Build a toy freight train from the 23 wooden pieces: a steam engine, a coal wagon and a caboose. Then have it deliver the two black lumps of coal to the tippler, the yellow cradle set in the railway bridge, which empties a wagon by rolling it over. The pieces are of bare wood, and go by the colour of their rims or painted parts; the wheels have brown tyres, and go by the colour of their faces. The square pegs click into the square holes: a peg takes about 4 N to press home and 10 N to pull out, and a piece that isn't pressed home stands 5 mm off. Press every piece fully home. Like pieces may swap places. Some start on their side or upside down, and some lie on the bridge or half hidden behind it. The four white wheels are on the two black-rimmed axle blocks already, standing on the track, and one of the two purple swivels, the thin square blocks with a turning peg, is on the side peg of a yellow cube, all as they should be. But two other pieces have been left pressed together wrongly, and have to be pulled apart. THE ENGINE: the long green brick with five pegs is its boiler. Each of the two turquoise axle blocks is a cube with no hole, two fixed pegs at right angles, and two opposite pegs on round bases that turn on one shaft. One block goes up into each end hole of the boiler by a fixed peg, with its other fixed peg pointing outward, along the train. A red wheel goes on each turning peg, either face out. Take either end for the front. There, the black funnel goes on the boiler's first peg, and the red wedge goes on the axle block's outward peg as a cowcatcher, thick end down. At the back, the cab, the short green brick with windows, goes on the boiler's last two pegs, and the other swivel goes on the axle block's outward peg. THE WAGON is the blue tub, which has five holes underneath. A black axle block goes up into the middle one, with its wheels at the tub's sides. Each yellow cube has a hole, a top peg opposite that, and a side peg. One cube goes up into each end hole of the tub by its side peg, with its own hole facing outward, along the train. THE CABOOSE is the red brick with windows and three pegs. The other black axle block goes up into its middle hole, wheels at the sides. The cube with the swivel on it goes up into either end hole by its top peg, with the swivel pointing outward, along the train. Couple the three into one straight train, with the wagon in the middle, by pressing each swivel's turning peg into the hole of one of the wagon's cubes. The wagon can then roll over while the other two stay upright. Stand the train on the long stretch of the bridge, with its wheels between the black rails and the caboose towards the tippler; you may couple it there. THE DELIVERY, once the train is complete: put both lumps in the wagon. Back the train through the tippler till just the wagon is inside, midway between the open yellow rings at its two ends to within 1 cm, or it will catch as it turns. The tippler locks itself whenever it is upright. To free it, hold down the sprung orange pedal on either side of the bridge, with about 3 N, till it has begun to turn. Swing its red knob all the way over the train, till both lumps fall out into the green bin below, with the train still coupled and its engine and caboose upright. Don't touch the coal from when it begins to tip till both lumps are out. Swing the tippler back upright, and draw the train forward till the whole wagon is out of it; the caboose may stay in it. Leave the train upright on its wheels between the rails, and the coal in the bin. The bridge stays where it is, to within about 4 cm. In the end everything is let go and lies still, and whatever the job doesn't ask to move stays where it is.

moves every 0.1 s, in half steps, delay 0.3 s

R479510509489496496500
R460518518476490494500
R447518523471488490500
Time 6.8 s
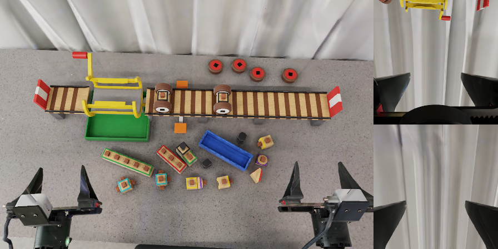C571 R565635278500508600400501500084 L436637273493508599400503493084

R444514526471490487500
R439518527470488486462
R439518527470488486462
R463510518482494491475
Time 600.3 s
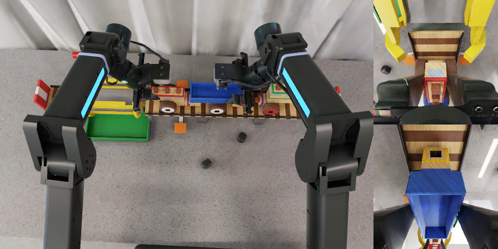C571 R526679336451587499499499400052 L477680336551586498503501600031

R448508481495494509490 L556502482495506488490
R449508483495496512490 L553504482496504485490
R451510481495498512490 L553504482495500481490
R451510481494496515490 L551504483495504481490
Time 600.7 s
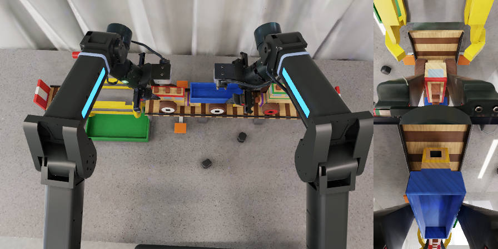C571 R526679336451587499499499400052 L478680336551586498504500600031

R452510483494492515490 L553504485495508481490
R452508483493492514490 L553504485495510481490
R449508483495492512490 L553502485493508482490
R449508483495492512490 L554502484493508482490
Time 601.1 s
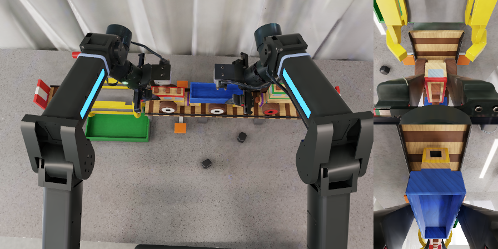C571 R526679336451587500499499400052 L478680336551586499502500600031

R450508484495492512490 L554504484495508481490
R452508483495492512490 L553504485496506483490
R451508481495492512490 L554504484496506483490
R451508481495492512490 L553504482493506482490
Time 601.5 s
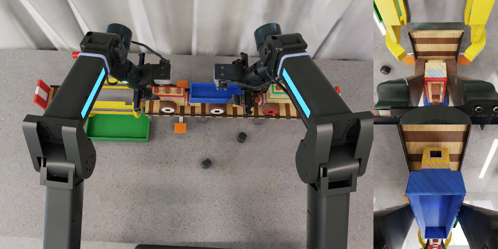C571 R526679336451587500499499400052 L478680336551586498503500600031

R450508484495492512490 L553502482493506482490
R450508484495492512490 L554502484493506482490
R451508481495492512490 L553504485495506481490
R451508481495492512490 L553504485495506481490
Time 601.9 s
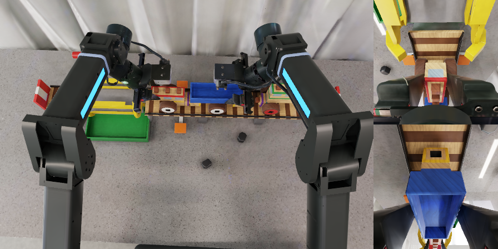C571 R526679336451587500499499400052 L478680336551586499503500600031

R468506490496494508490 L535502489495504488490
R482504494498496507490 L522502492496502493490
R490504498498498504490 L512502495499502496490
R497502500500498503490 L504502499500500497490
R504502502501500502490 L497502500500500500490
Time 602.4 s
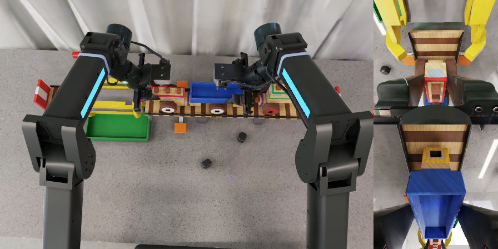C571 R526679336451587500499499400052 L478680336551586499503500600031

R503502503 L496502501
R507504502500502497490 L490504500500498503490
R513506503501502492490 L484506503499498506490
R518508503500504487490 L480510504501498507490
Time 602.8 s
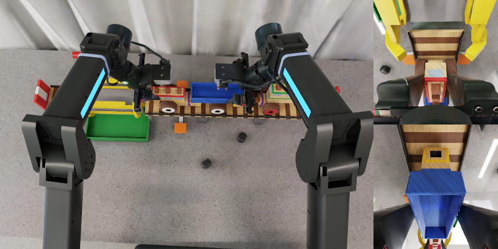C571 R526679336451587499499499400052 L478680336551586499503500600031

R524508504500506484490 L474510503500496510490
R527508504502506483490 L473512505500496510490
R525510505501504486490 L474512503500498510490
R524512506501502489490 L477510504500498510490
R524510506500502490490 L475510505500498510490
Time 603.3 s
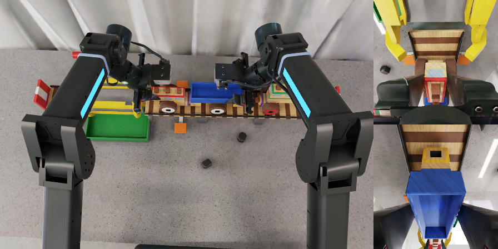C571 R526679336451587500499499400052 L478680336551586499503500600031

R524512506500504490490 L474510503499498511490
R524514504500504490490 L474512503499498511490
R525516505501504489490 L477514504500498510490
R525514505501504489490 L478514505500496510490
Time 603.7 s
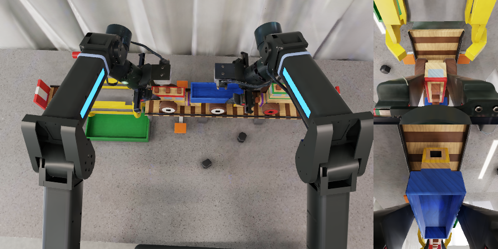C571 R526678336452588499499499400052 L478680336552586499503500600031

R525512505501504489490 L480510504500496510490
R524510504501502489490 L481510503499498508490
R524510504501502489490 L481510503499498508490
R522510505501502489490 L481508503499498508490
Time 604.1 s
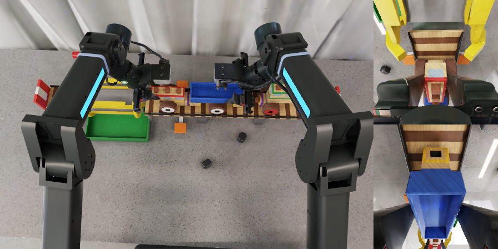C571 R526678336451587500499499400052 L478680336551586499503500600031

R522508505500504490490 L480508501500498510490
R524508504500504490490 L480508501499498508490
R523508502501502489490 L482508500499498508490
R521508503502502490490 L482508500499498508490
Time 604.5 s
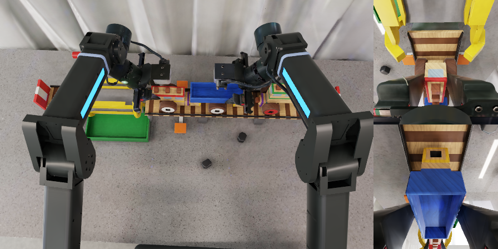C571 R526679336451587500499499400052 L478680336551586499503500600031

R508504501500502497490 L493504501500498503490
R494498499500500503490 L504500499500500497490
R496498498500500503516 L504500499
R497498500500500503516 L504500499
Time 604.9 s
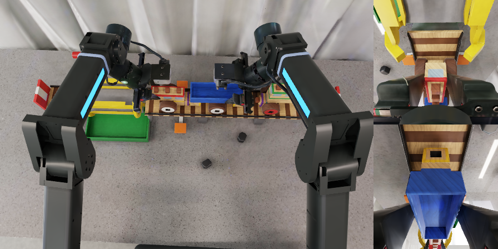C571 R526679336451587500499499400052 L478680336551586499503500600031

R497498500500500503514 L504500499
R481492495499496508500 L514500498
R471492493499494508500 L523502496
R470492492498496510500 L523502496
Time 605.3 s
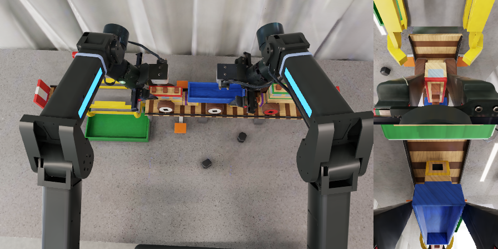C571 R528680337454589501498500400065 L476680336551586499502500600031

R474494493498496510500 L520500496
R486496496498498507500 L515500496
R494498499 L509502498
R507484499 L506500498
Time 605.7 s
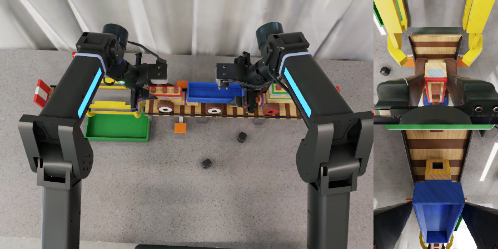C571 R528679337454589501498500400066 L476680336551586499502500600031

R520466499 L506500498
R538454499502500499500 L504500499
R551448499502500496500
R562452500504500492500
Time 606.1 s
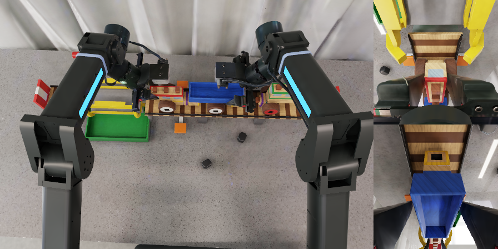C571 R527677336451587499499499400066 L477680336551586499502499600031

R574464498504500489500
R563476497504500489500
R566478498503498487480
R571476498504498486480
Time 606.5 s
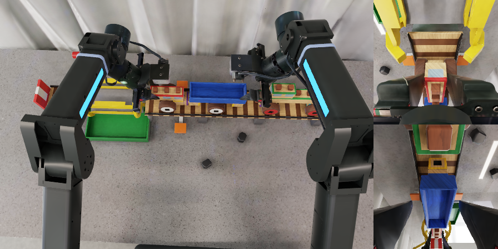C571 R536669337453588500498499400066 L477680336551586499502499600031

R574478496504498486488
R579482494503500485500
R580476499503500485500
R574476498504498486500
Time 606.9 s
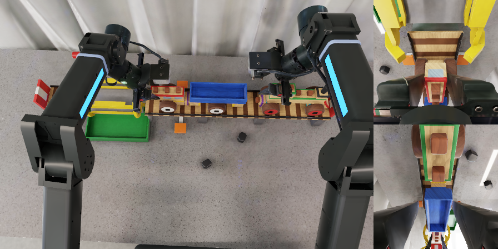C571 R548666336458591502498501400048 L477680336552586499502499600031

R574482496501498486500
R570488491498498486500
R562490493500500487500
R542494494500500490500
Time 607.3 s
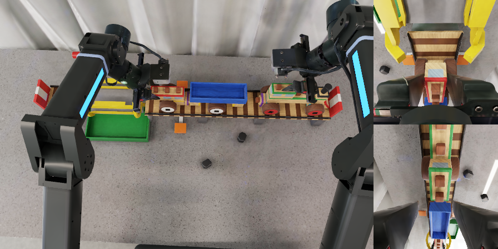C571 R563661337465594505498505400047 L477680336552586499502499600031

R535498495499498493500
R530498496499498493500
R532500494499500493500
R530500496499500493500
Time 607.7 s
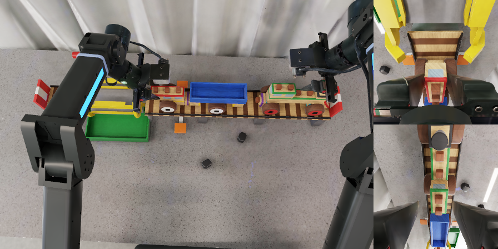C571 R572659337470595506498506400047 L477680336552586499503499600031

R523500496
R516500497
R512506495
R512512495498500494500
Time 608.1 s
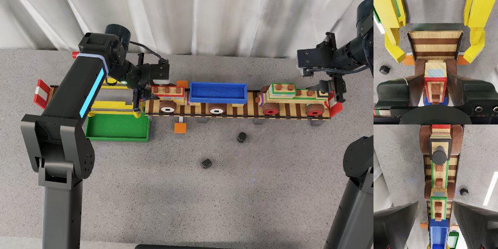C571 R577659336473596507498506400047 L477680336552586499503499600031

R513516497
R513510503
R510498502
R508496501
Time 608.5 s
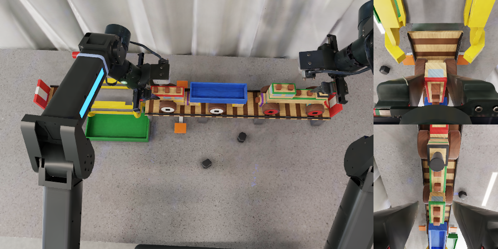C571 R579661336474596505499505400047 L477680336552586499503499600031

R506496501
R506494501
R506494501
R504494499
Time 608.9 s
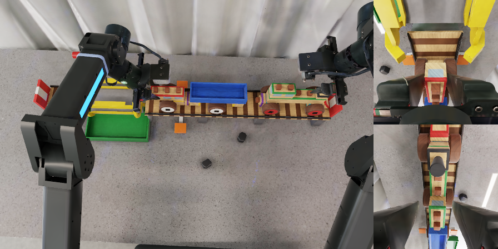C571 R580662336474596505498505400047 L477680336552586499503499600031

R504496499
R502496499
hold
hold
hold
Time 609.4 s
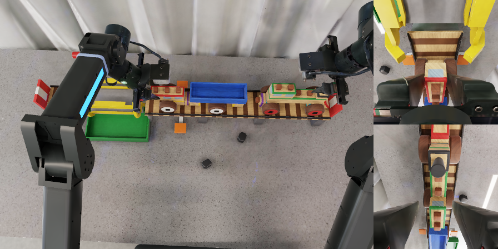C571 R580662336475597506499505400047 L477680336552586499503499600031

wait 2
R493530501496500501500
R486556502493498501500
R487550503
R485552504
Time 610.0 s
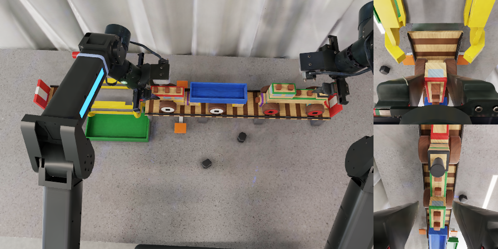C571 R580662336475597505499505400047 L477680336552586499503499600031

R488548505498502501500
R488544505
R489534506498502501500
R491526505
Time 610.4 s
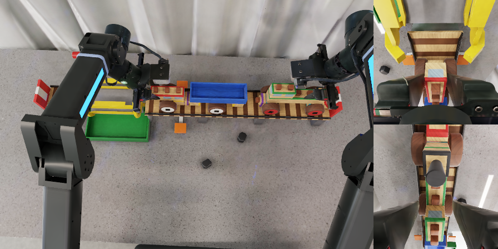C571 R578671335475597502500502400047 L477680336552586499503499600031

R493524504
R491524502
R491524502
R491524502
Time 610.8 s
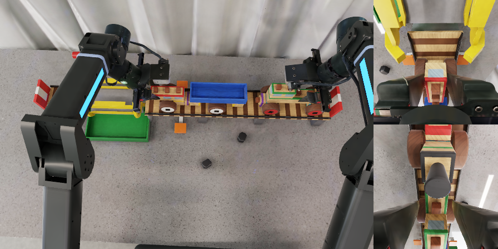C571 R577676336475597501500501400047 L477680336552586499503499600031

R493524501
R493524501
R493520501
R494516502
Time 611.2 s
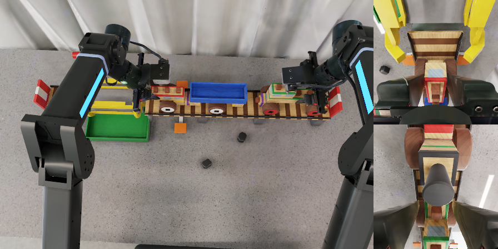C571 R576679336475597501500501400047 L477680336552586499503499600031

R496512501
R496508501498502501460
R496508501498502501460
R496508501498500501466
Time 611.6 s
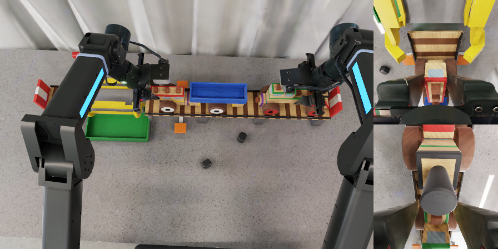C571 R575681336475597501500501400047 L477680336552586499503499600031

R497508503500500500469
R496508501500500500469
R497506503500500500469
R497506503
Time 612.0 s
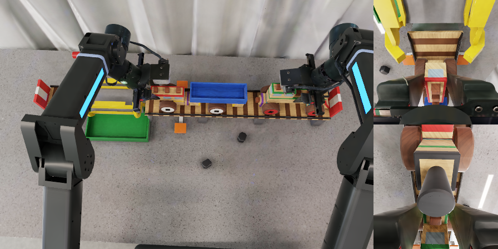C571 R575681335475597501500501400032 L477680336552586499503499600031

R498506501
R498506501
R500506503
R501506502
R501506502
R501506502
R501506502
R488500502
R477494501
R469496500 L502500499
R467496501
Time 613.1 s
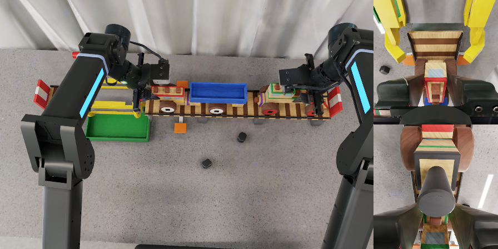C571 R574681336475597501500500400032 L477680336552586499503499600031

R473496502
R477496501
R482496500
R487496500
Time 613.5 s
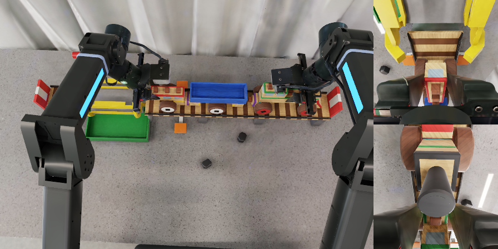C571 R569681336475597500500500400032 L477680336552586499503499600031

R490496500
R492496499
R492496499
R492496499
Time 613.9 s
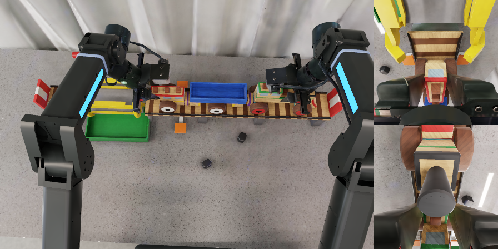C571 R566681336475597500500500400032 L477680336552586499503499600031

R493496501
R493496501
R493496498
R493498495
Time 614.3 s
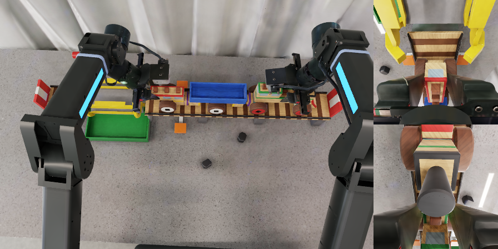C571 R566681336475597501499501400032 L477680336552586499502499600031

R494498492
R495498491
R494498489
R494498489
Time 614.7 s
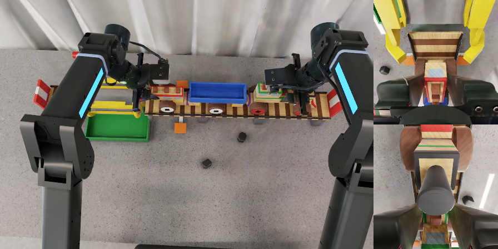C571 R566681336476597501499501400032 L477680336551586499502499600031

R494498489
R494498489
R495498494
R496498498
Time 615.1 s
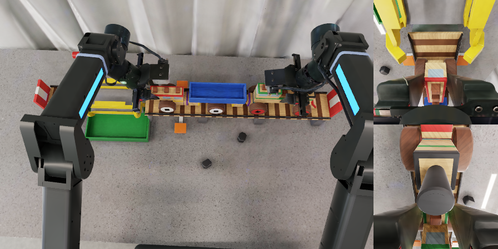C571 R566681335476597503498502400032 L477680336551586499502499600031

R494498502
R494498508
R494498508
R495498507
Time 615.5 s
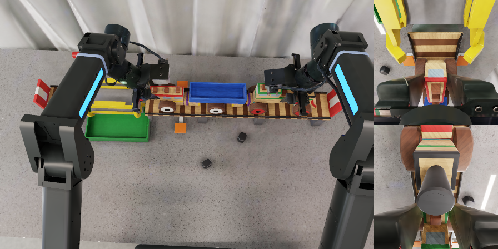C571 R566681335477597502498501400032 L477680336551586499502499600031

R493498501
R493498495
R491498495
R491498495
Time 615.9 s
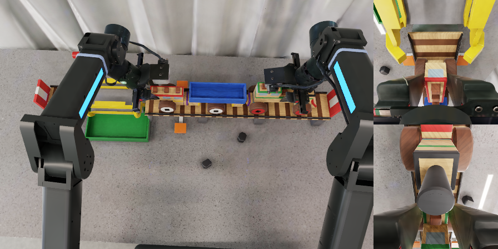C571 R566681336477597500499500400032 L477680336551586499502499600031

R483498498501498507490 L504500499
R476500499501498507490 L510498500500500497490
R462498501499494511490 L520496496499502493490
R448498499500490516490 L529494491498504491490
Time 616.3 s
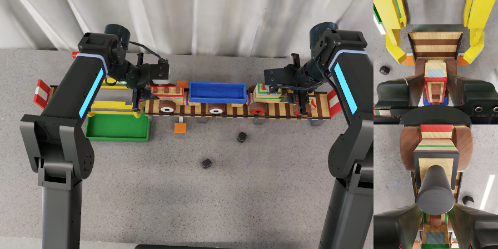C571 R566681336477597501499501400032 L477680336551586499502499600031

R437498496498492520490 L541492490497506487490
R427498493499494524490 L548488489497506484490
R421496493499496527490 L555486488499508483490
R422496494499494527490 L554488487497508481490
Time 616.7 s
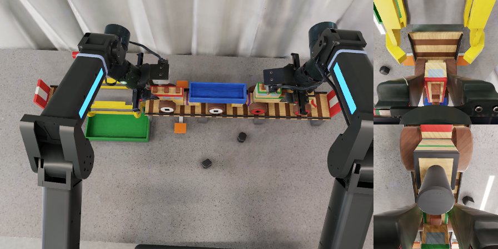C571 R566681336478598501499501400032 L477680336551586500502499600031

R418496495499488530490 L560486484497508481490
R411496496497484531490 L566484482498510478490
R405496498498482533490 L570482481496510477490
R404496497500484534490 L570482481496510477490
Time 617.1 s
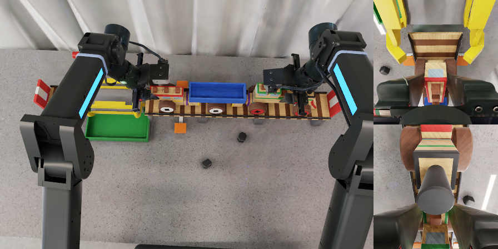C571 R565681335478598502497501400032 L477680336551586499502499600031

R406496493498490535490 L570482481496510477490
R405496488498494535490 L570482481496510477490
R404496491498490535490 L570482481496510477490
R405496495498486535490 L570482481496510477490
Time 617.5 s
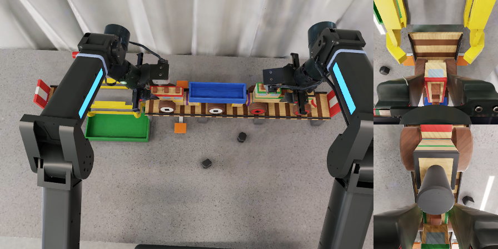C571 R565681336478598501498501400032 L477680336551586500502499600031

R405496495498486535490 L570482481496510477490
R404496494498488535490 L570482481496510477490
R406496493498488535490 L570482481496510477490
R406496493498488535490 L570482481496510477490
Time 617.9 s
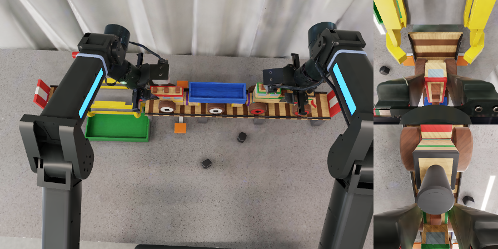C571 R565681336478598501498501400032 L477680336551586500502499600031

R406496493498488535490 L570482481496510477490
R406496493498488535490 L570482481496510477490
R406496493498488535490 L570482481496510477490
R406496493498488535490 L570482481496510477490
R404496494498488535490 L570482481496510477490
R406496493498488535490 L570482481496510477490
R432496494497490528490 L554486487496508483490
R455496496499492524490 L541490490497506487490
R463496497499494521490 L534492490498504488490
R476498499500494518490 L526494494500504490490
R486498499500496516490 L519496495499502493490
